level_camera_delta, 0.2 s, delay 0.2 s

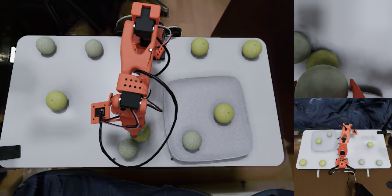R -20 458 54, 0 100 -1, -2 1 100, 51. Camera 531, 2 97 23, 100 -2 0

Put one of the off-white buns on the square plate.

R591492477497459501496
